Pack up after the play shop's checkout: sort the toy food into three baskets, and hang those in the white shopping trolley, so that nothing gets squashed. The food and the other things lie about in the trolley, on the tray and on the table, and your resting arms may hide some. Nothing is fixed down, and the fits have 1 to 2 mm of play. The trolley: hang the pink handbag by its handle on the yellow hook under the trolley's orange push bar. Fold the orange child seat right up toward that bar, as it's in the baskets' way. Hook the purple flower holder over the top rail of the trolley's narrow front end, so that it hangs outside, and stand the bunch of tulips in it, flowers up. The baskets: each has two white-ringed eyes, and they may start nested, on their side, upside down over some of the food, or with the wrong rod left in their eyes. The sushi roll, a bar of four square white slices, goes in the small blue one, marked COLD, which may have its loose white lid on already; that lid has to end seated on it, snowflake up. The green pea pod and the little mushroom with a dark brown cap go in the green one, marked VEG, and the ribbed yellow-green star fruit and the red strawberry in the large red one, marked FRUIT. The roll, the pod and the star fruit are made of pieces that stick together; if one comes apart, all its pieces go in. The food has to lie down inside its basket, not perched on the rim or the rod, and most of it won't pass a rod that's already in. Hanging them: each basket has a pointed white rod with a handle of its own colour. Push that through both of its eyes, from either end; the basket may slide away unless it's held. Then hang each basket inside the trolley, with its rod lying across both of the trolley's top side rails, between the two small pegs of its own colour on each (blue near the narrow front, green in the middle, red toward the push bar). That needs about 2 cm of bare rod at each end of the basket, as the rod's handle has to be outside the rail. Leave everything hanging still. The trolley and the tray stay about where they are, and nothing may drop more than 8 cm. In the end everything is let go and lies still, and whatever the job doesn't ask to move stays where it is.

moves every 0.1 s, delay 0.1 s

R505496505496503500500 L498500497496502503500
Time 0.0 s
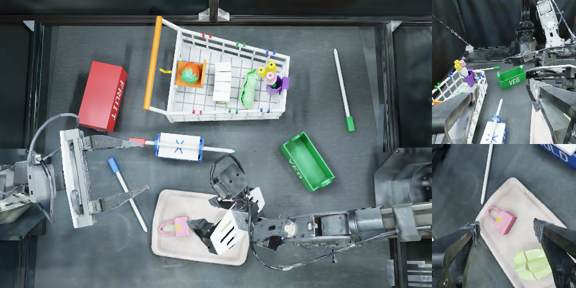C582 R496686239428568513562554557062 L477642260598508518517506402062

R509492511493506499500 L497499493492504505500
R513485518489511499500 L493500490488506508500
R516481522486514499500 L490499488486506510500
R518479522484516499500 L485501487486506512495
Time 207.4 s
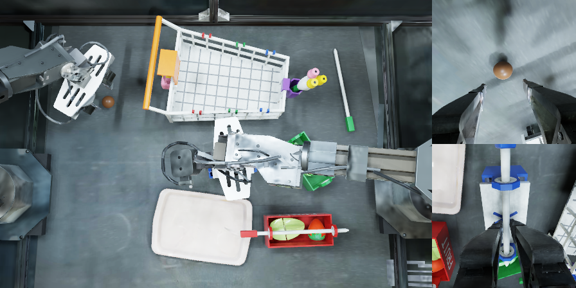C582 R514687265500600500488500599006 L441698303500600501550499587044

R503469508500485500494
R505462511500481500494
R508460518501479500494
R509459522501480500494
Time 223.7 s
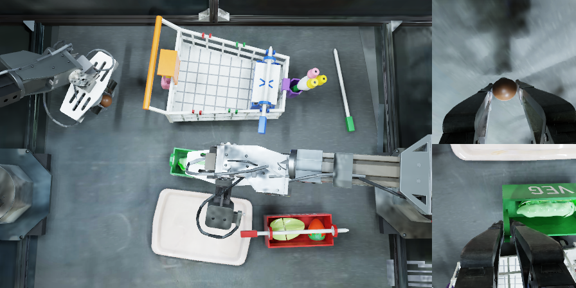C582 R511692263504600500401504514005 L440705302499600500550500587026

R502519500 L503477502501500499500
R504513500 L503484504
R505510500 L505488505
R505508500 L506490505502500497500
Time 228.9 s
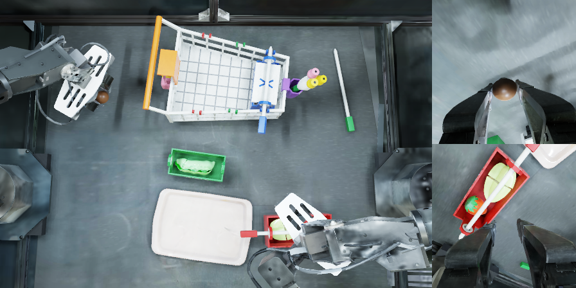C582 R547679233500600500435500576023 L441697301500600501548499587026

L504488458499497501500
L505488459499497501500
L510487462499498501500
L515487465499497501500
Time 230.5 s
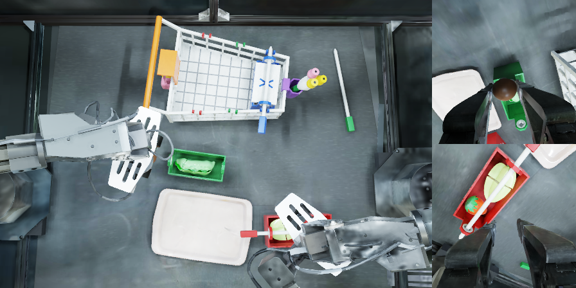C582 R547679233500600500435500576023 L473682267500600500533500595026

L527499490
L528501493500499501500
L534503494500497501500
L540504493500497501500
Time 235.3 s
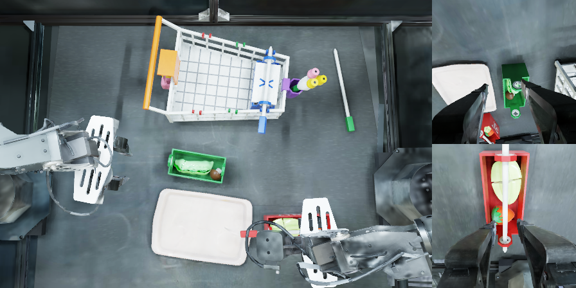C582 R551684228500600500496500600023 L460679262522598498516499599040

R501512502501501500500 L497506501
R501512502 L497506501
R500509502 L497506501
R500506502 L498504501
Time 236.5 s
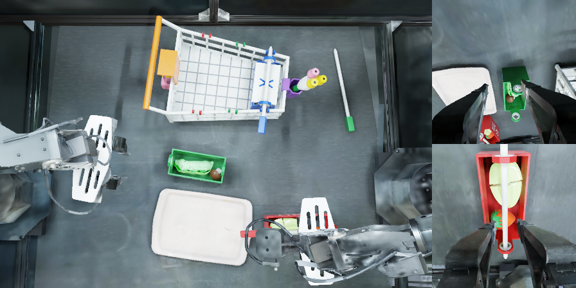C582 R551687228499600500497500600023 L459680262521598498516499599040

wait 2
R500511501499501500500
R500522501
R500525501
R499520502
R499514502
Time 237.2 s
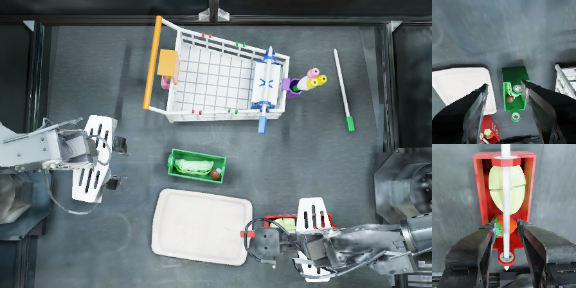C582 R551694228499600500497500600023 L459680262521598498516499599040

R499509502
R499506502
R499504502
R500502501500500499477
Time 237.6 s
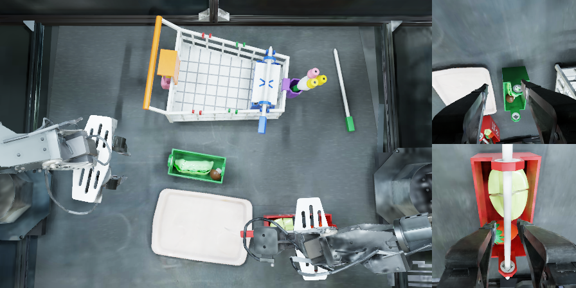C582 R551697228499600500497500600023 L459680262521598498516499599040

R500501501500500499477
R500500501500500500489
hold
hold
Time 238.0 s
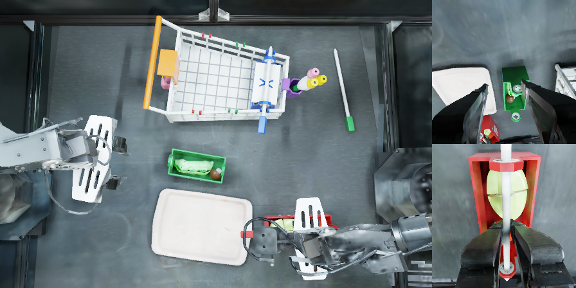C582 R551698228500600500497500600005 L459680262521598498516499599040

hold
R498487501
R497474501500501501496
R497469500
R496471499499500502496
R496481499
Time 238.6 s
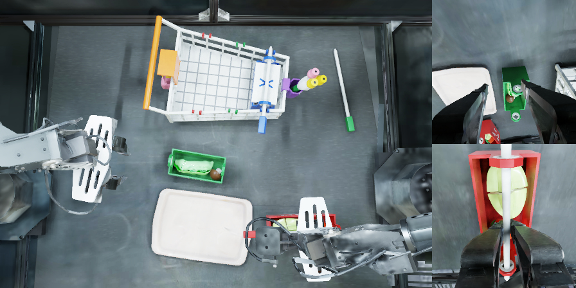C582 R553692229502600501497499600005 L459680262521598498516499599040

R495488499
R494491499
R493492498499500503496
R493492499
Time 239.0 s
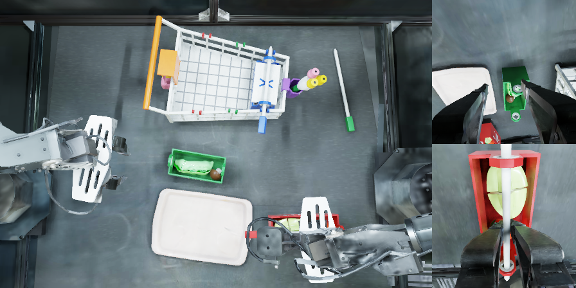C582 R553690229503600501497499600005 L459680262521598498516499599040

R493492499
R495495499
R497497499
R499498499
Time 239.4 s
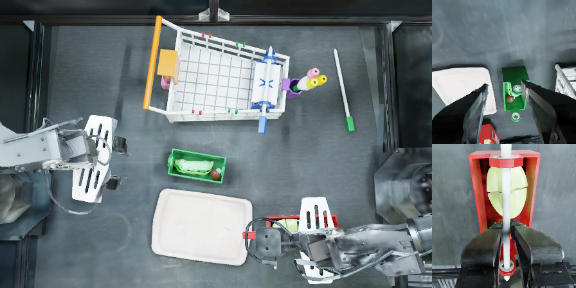C582 R552689228501600500497500600005 L459680262521598498516499599040

hold
hold
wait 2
R498488504501496500496
R497475507502492500496
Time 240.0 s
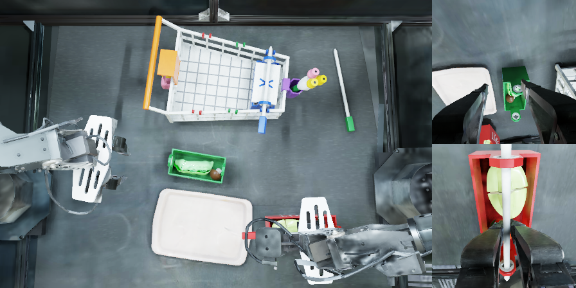C582 R551688228500600500496500600005 L459680262521598498516499599040

R491462519503486500496
R484455528503482501496
R481462534503483500496
R481473535503486500496
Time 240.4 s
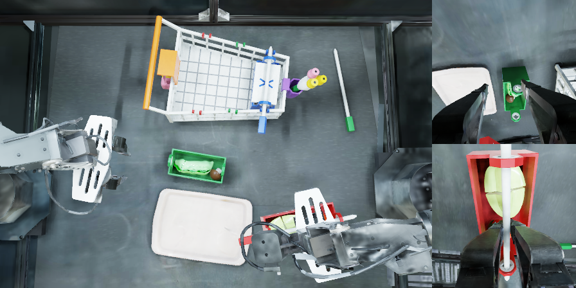C582 R547675234499600502477498597005 L459680262521598498516499599040

R481480533503487499496
R481484533503487499496
R480486533503487499496
R480487534502488500496
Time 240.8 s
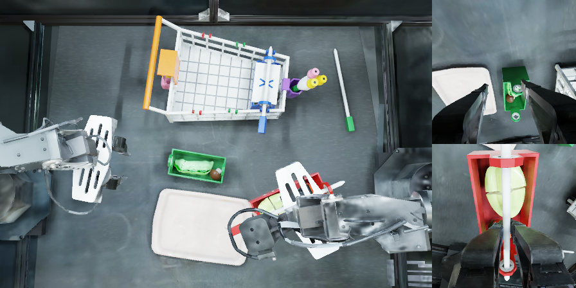C582 R540667246498600505459495591005 L459680262521598498516499599040

R486493523502493499496
R486494524502492499496
R483493526502489500496
R480492533501488500496
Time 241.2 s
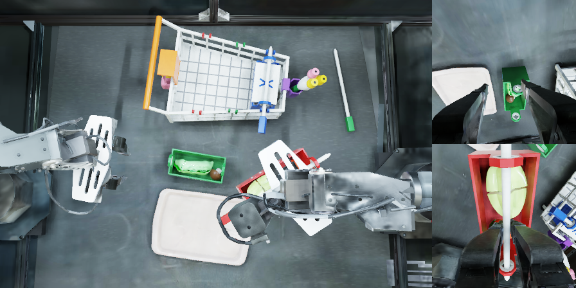C582 R534662255496600507446492584005 L459680262521598498516499599040

R486495525501493500496
R486497525501492500496
R482496527501489500496
R479495534501487500496
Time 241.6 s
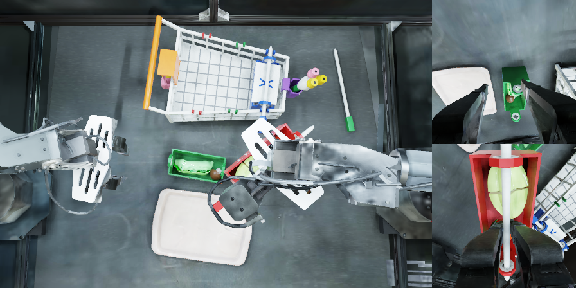C582 R528659264494600508435490575005 L459680262521598498516499599040

R486497524500493500496
R486498524500493501496
R482498526500489501496
R479498533500487501496
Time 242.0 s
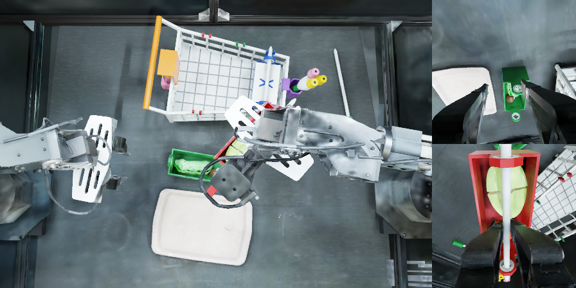C582 R522657274491599508425488566005 L459680262521598498516499599040

R486499525500493500496
R486500525500493500496
R482500527500489501496
R479500533500487502496
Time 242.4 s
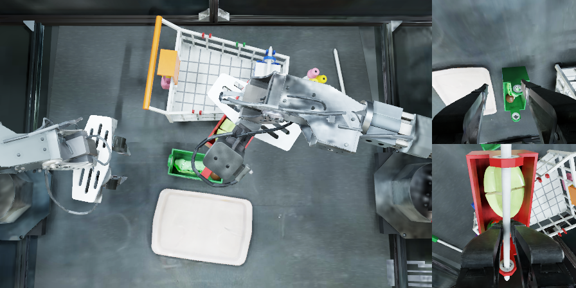C582 R516656284489599507417487554005 L459680262521598498516499599040

R487500526500493501496
R486501525500493501496
R482501527500489501496
R479503532500487501496
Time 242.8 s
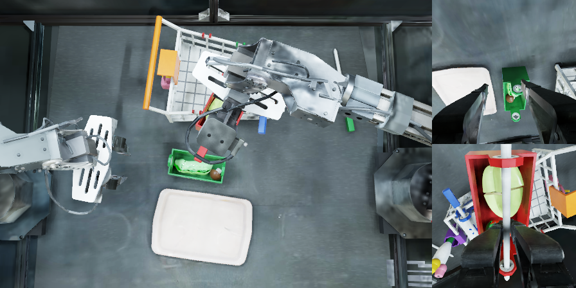C582 R510656294486599506411485542005 L459680262521598498516499599040

R487502525499493501496
R487505525499493501496
R484506524499490502496
R484508524499490502496
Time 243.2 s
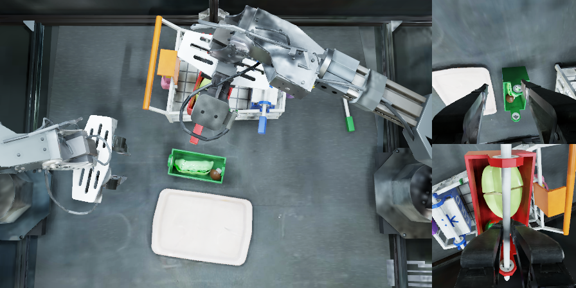C582 R504657303484599504406483530005 L459680262521598498516499599040

R488506522499492501496
R490507517500493501496
R492508512500494502496
R493508508500495502496
